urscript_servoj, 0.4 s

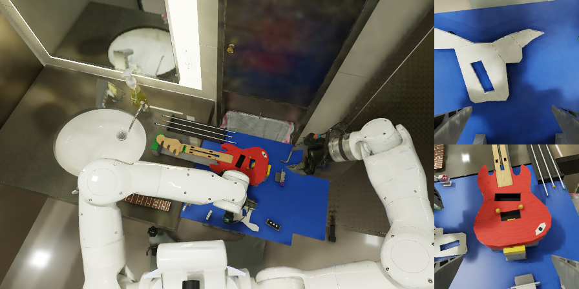R joints -103 38 85 -84 82 7 76, 407 -310 232, 17 62 -77, 91 -39 -11, 69. L joints -26 -85 15 -107 -7 -11 -66, 301 -127 85, 16 -11 -98, 35 94 -5, 74. Camera 40 -39 1083, 44 -2 -90, -2 -100 1
servoj([-1.8052, 0.6548, 1.4806, -1.4667, 1.4332, 0.1137, 1.3189]) # right
rq_move(48) # right
servoj([-0.4524, -1.4790, 0.2690, -1.8672, -0.1223, -0.1963, -1.1534]) # left
rq_move(36) # left

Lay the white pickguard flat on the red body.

servoj([-1.8063, 0.6541, 1.4779, -1.4674, 1.4362, 0.1147, 1.3182]) # right
servoj([-0.4518, -1.5964, 0.2832, -1.8552, -0.0942, -0.0525, -1.1552]) # left
rq_move(33) # left
